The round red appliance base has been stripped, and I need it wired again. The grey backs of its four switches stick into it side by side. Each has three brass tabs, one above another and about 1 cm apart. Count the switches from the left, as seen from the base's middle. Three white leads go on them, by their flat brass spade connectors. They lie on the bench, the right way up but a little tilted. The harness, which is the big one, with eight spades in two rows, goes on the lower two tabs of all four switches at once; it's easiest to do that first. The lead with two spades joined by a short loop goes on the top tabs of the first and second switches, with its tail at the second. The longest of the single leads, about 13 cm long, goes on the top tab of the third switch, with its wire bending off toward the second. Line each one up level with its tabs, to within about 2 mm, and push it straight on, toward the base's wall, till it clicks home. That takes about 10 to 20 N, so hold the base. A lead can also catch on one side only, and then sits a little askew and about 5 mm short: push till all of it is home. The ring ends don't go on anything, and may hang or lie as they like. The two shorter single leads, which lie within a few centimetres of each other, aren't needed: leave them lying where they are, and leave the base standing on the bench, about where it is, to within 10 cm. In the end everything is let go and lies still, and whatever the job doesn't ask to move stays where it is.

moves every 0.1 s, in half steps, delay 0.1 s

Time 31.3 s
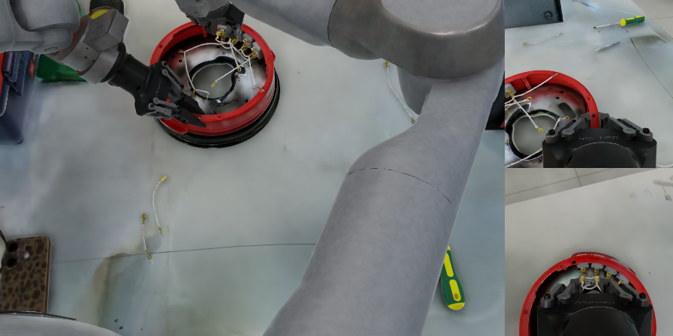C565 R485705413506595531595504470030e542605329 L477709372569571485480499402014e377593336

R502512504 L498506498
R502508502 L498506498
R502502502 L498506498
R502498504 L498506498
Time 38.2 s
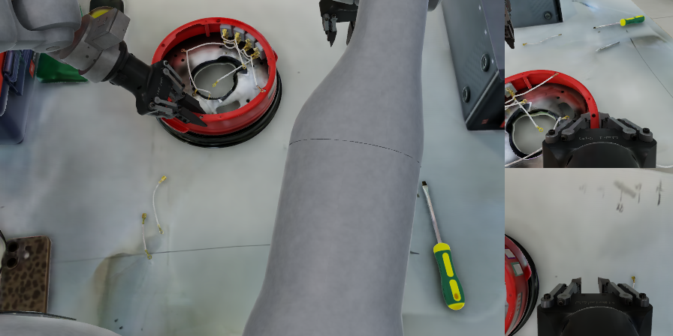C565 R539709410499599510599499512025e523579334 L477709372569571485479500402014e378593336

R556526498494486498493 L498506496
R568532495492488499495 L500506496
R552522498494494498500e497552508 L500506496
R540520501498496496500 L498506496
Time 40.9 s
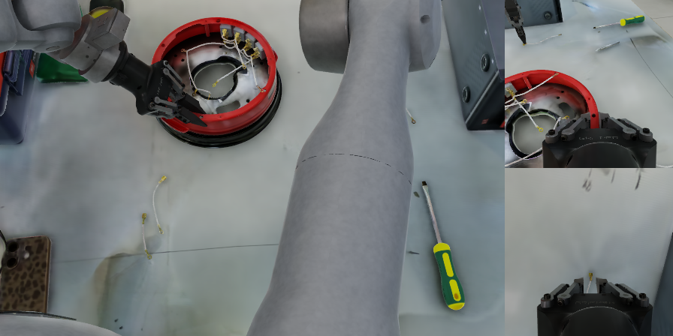C565 R558722409499600503597500524020e527602335 L477709372569571485479500402014e378593336

R502512502 L498506496
R504508504500496500500 L498506496
R500508502e512506497 L500506496
R500510504e510506497 L500506496
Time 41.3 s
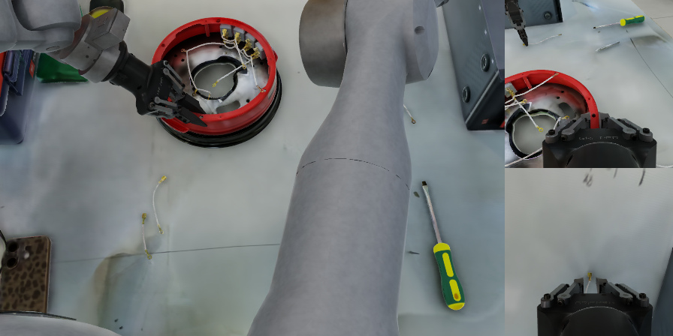C565 R559723409500600503596499526020e527605335 L477709372569571485479500402014e378593336

R494506504 L498506496
R496502502500500500481 L498506496
R496502500500500500481 L500506496
R494502500500500500489 L500506496
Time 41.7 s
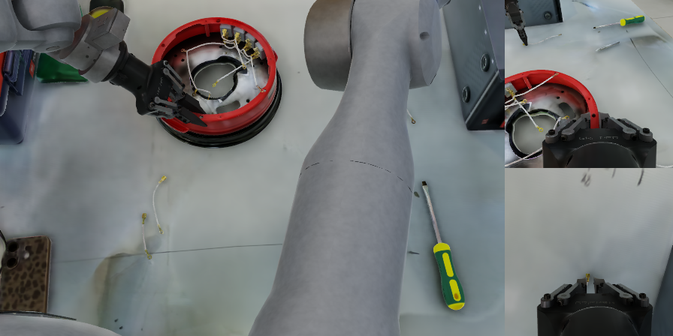C565 R559724409499600503597500525005e528606334 L477709372569571485479500402014e378593336

R496502500 L498506496
R496502500 L498506496
R496502500 L500506496
R496500500 L500506496
L498506496
L498506496
L500506496
L500506496
L498506496
L498506496
L500506496
R500478500502504502496 L500506496
R500454500506510504496 L498506496
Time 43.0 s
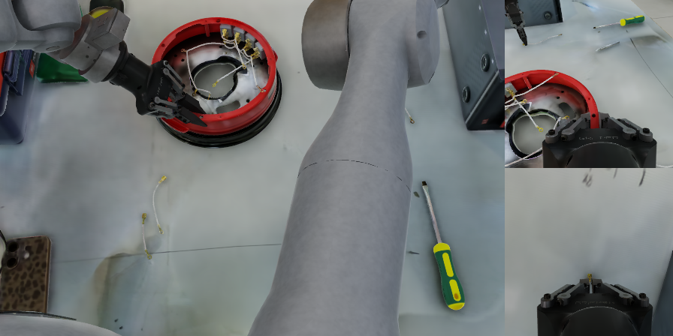C565 R558722409498600504597501524005e527599334 L477709372569571485479500402014e378593336

R502422504513520507496 L498506496
R500408502515528511496 L500506496
R494408496515532513496e552372470 L500506496
R492416495515532515496e567382457 L498506496
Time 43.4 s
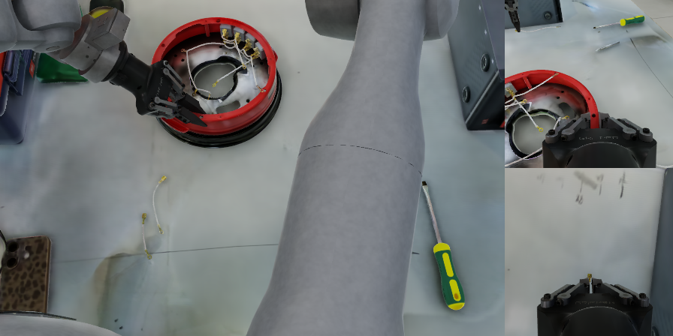C565 R558706410494599516600505505005e530580332 L477709372569571485479500402014e378593336

R462430497515534519496 L498506496
R450444500513532517496 L500506496
R435468495507530515496e541446463 L500506496
R433484495505528514496e598478444 L498506496
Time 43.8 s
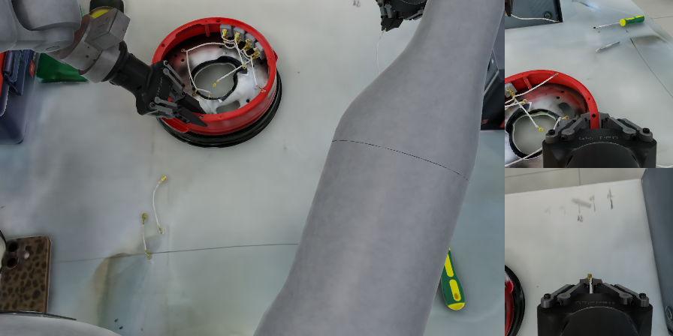C565 R549697410490596526597515483005e541567324 L477709372569571485479500402014e378593336

R438490497503520514496 L498506496
R432490501505520516496 L500506496
R430494505505522512496e608556448 L500506496
R426498500503522516496 L498506496
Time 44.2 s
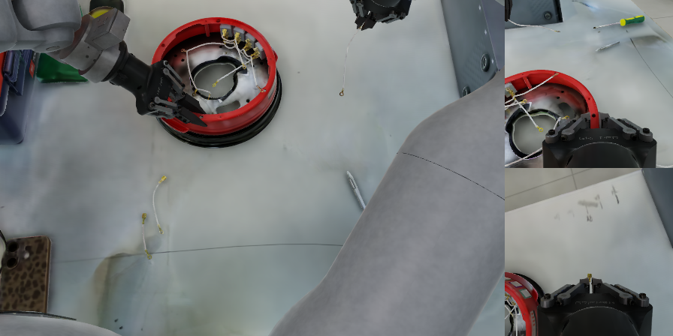C565 R537696409488595530592522469005e557572316 L477709372569571485479500402014e378593336

R422498502505522516496 L498506496
R424498502505524514496 L500506496
R430500497503520514496 L500506496
R430500497503522514496e531580482 L498506496
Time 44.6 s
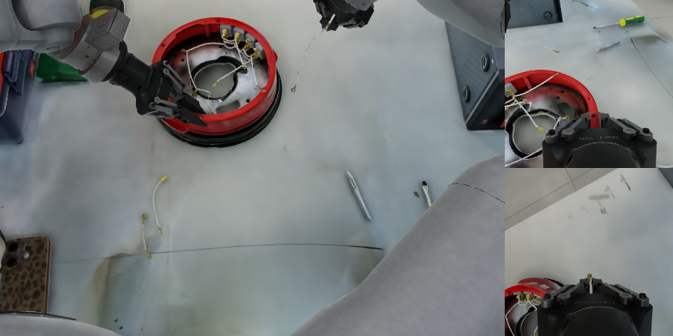C565 R524696409485593534585529457005e568584311 L477709372569571485479500402014e378593336

R430500499505524514496e523580486 L498506496
R432504497503520514496 L500506496
R434504497503520512496 L500506496
R432502501503524512496 L498506496
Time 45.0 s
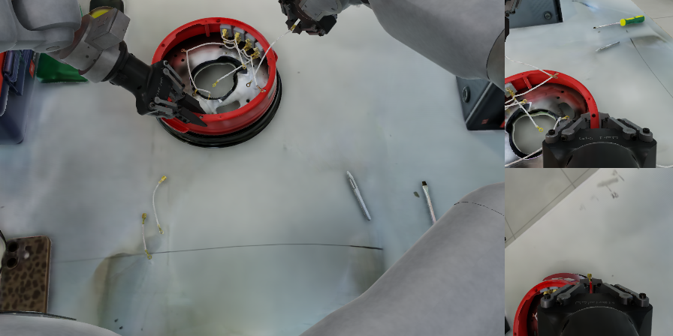C565 R510696410484590540572538443005e571598310 L477709372569571485479500402014e378593336

R430502497503520512496 L498506496
R432508497503520512496 L500506496
R438512499503520510496 L500506496
R442514496503518508496 L498506496
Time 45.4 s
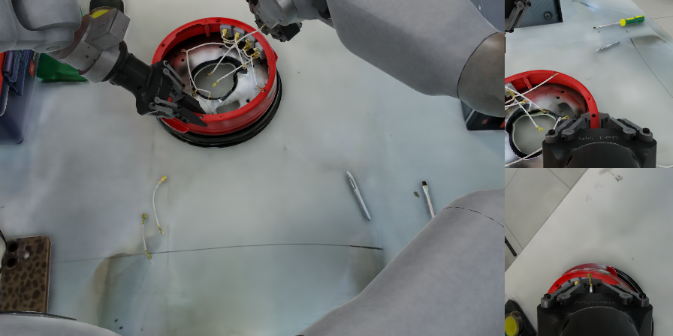C565 R496698410484588545560545434005e568606311 L477709372569571485479500402014e378593336

R466508499502510506496 L498506496
R482516499500506504496 L500506496
R494524504 L500506496
R494528502500504500496 L498506496
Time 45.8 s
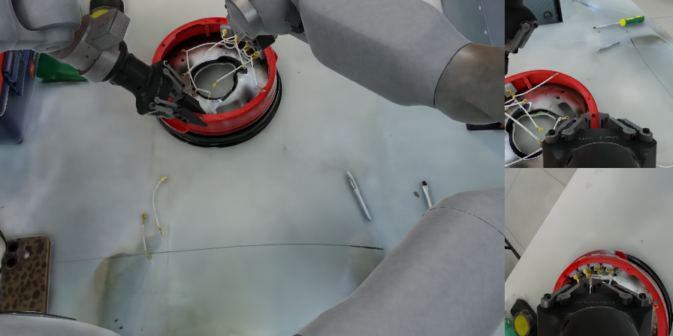C565 R491701409483587546556547431005e566610313 L477709372569571485479500402014e378593336

R498522504 L498506496
R500516504 L500506496
R504514504 L500506496
R506514504e500514496 L498506496
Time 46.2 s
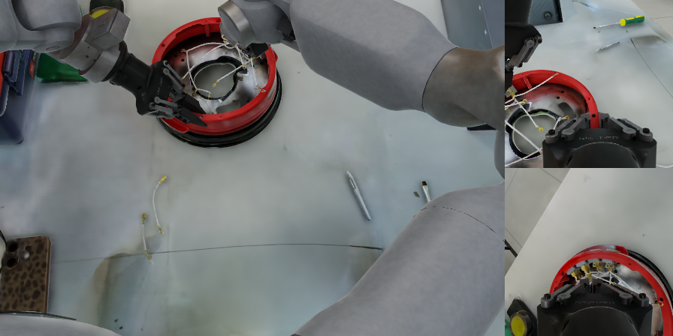C565 R490704409484587546556547431005e565612314 L477709372569571485479500402014e378593336

R508514503e500514496 L498506496
R506512504 L500506496
R506512506 L500506496
R506510504 L498506496
